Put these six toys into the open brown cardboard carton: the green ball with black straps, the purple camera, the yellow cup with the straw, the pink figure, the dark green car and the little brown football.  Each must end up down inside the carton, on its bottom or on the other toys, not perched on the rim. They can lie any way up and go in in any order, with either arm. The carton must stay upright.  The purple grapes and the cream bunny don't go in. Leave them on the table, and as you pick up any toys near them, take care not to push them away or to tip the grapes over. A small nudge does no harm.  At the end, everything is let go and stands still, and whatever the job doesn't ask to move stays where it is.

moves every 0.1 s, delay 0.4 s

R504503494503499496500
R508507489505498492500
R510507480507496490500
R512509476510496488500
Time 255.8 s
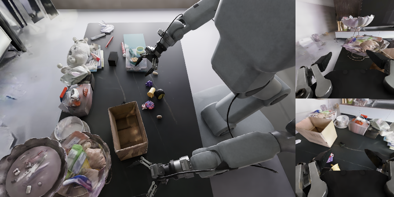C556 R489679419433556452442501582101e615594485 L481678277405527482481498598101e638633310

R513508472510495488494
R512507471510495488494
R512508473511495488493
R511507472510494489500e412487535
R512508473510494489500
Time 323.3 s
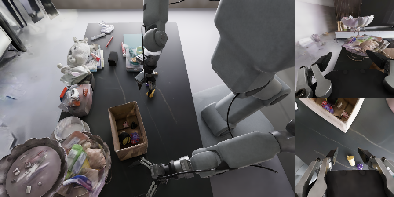C556 R498688390483597482423498564064e513566483 L481678277405527482481498598100e638633310

R510508522502496499500
R509507520501497499500
R509507521501495500500
R511509525502496499500
R510507518501496499500
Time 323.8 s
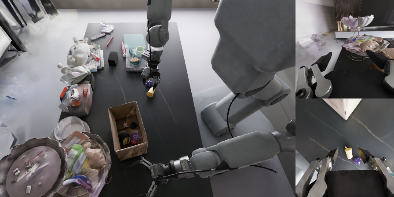C556 R505693402487598483417499555064e519562489 L481678277405527482481498598100e638633310

R508507516501497499500
R506505510
R505504508500499499500
R505503508500498499500e499494500
R505504510e498494499
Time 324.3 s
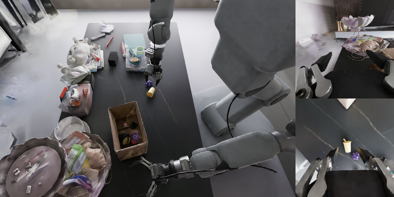C556 R509696411488598483413498548064e523560493 L481678277405527482481498598100e638633310

R502502508501498500500
R502502506
R503502507500499500500
R502502505
R501502503
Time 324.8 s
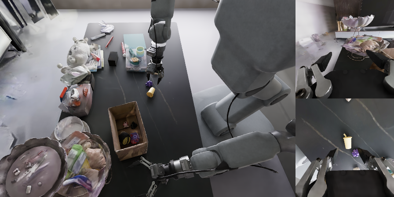C556 R511698416490598484411499546064e524558494 L481678277405527482481498598100e638633310

hold
hold
hold
hold
hold
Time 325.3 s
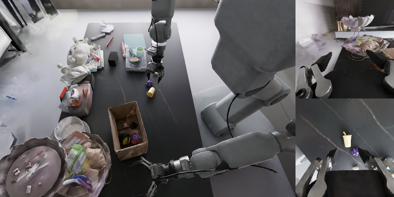C556 R512699418490598484411498545064e524558494 L481678277405527482481498598100e638633310

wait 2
R497514495500497500500
R493527491500494500500
R492532492501493500500
R495521498502496500500
R498518500
R499519499
R498518499
R498515499
R498512499
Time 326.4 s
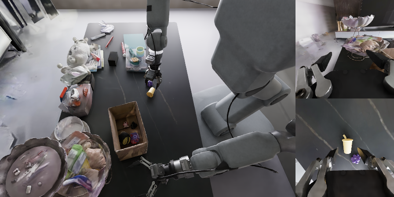C556 R509709414491598483407498537064e515563486 L481678277405527482481498598100e638633310

R498509500
R498508500
R498507499
R499507499
R498507499
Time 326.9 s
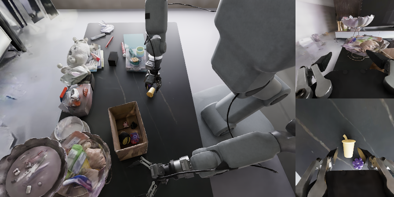C556 R509717413492598484407498537064e511568481 L481678277405527482481498598100e638633310

R498505499500501500460
R498502500500501500460
R499500500500500500460
R499500499500500500462
R499500499500500500462
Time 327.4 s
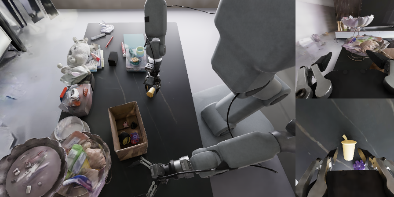C556 R509720413492598484407498537058e510570479 L481678277405527482481498598100e638633310

R499500499500500500462
hold
hold
R501484502
R501468504
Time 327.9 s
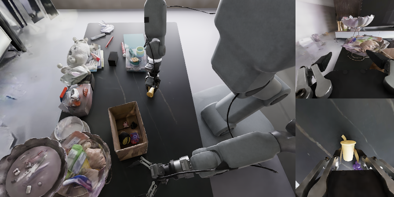C556 R508721412492598484407498538039e510570479 L481678277405527482481498598100e638633310

R495455491
R491449478
R483451463499498500490
R478456457499497500490
R474459453500497501490
R474460454500497501490
R474461454500496501490
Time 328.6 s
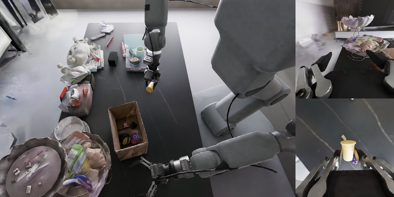C556 R507703410493599485407499538039e513562484 L481678277405527482481498598100e638633310

R473462456501497501490e464460454
R473466464502497502490
R474470470501497502490
R486484485
R493495496e496489490
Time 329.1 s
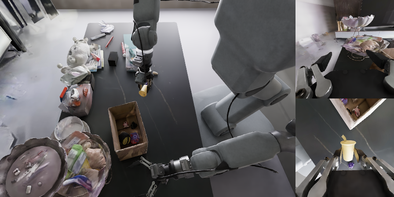C556 R497684387496599486406501533039e504555474 L481678277405527482481498598100e638633310

R500501503e498495496
hold
hold
hold
R492500487502497500490
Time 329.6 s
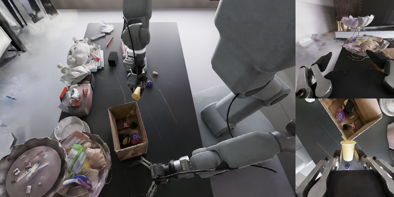C556 R489675377495599487405499530039e495543460 L481678277405527482481498598100e638633310

R485500474504493499490
R486499479502495500490e486481458
R483500482503496501490
R483504479505493500490
R480503467504491500490
R485502479502495501490e496487458
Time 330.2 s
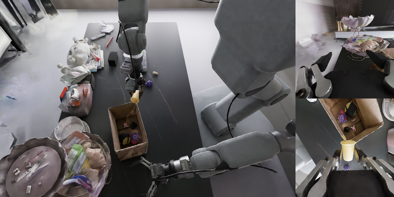C556 R487674371497599489403500525039e491540450 L481678277405527482481498598100e638633310

R485509484503496501490
R484516482504494500490
R481520473504493500490
R488513484502496500490e502498458
R492520492e503500466
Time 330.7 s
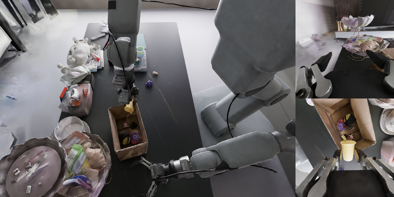C556 R481676359498600494401499514039e487535428 L481678277405527482481498598100e638633310

R493530501502499502490
R496538501
R500525500
R499523501
R498526499e501518487
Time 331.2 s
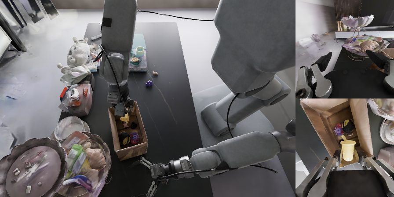C556 R475685351499600497400499506039e487537410 L481678277405527482481498598100e638633310

R501528501e502520487
R500523503
R499518502
R500511500
R501509500
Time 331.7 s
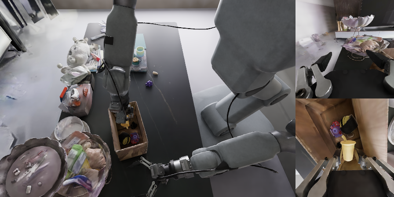C556 R475699350498600498400498506039e487548404 L481678277405527482481498598100e638633310

R500509500
R501510501
R501509500
R501508500
R501508500
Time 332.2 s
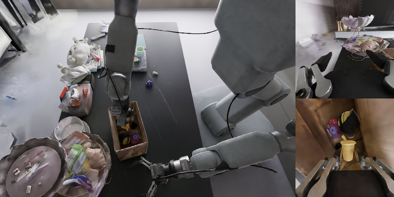C556 R475705351498600498400498506039e487553402 L481678277405527482481498598100e638633310

R501506501
R501504501500499500514
R500503500500499500514
R500502500500500499511
hold
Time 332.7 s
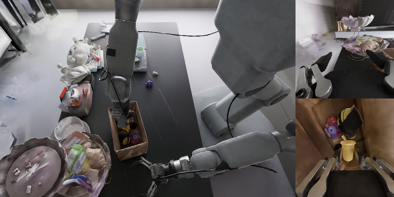C556 R475709351498600499400498506039e488556401 L481678277405527482481498598100e638633310

hold
R501501501
hold
hold
hold
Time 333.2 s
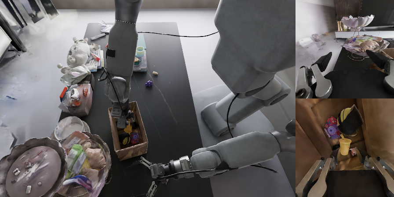C556 R474710351499600498400499506051e488557401 L481678277405527482481498598100e638633310

R500488500
R500475500
R498459499
R498449498
R500446497
R501446498
R508448503495500501518
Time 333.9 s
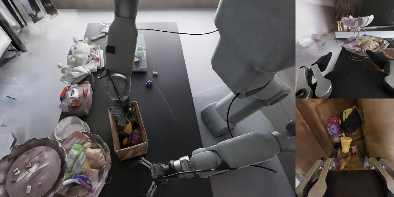C556 R475706352499600499400499506051e487554402 L481678277405527482481498598100e638633310

R514449507492500501518
R520458512492500500528
R520466510491499500519e511463527
R513481506495499500511e508476511
R504493505
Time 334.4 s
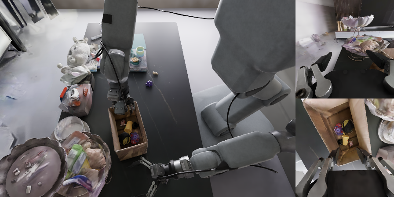C556 R475681352498600496400498506056e488533411 L481678277405527482481498598100e638633310

hold
hold
hold
hold
hold
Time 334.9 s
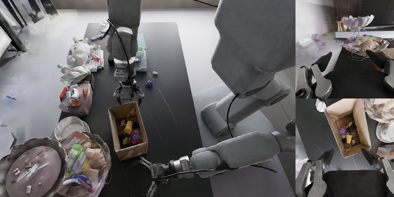C556 R482668356498599486400498505085e491520422 L481678277405527482481498598100e638633310

hold
hold
hold
hold
hold
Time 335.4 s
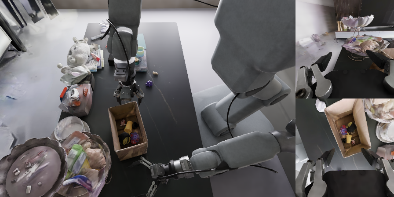C556 R482668356497599486400498505085e491520422 L481678277405527482481498598100e638633310

hold
hold
hold
hold
hold
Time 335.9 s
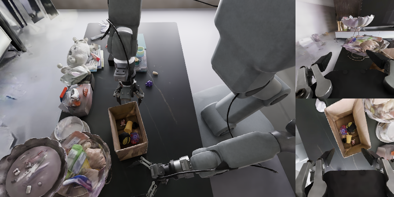C556 R482668356497599486400498505085e491520422 L481678277405527482481498598100e638633310

done
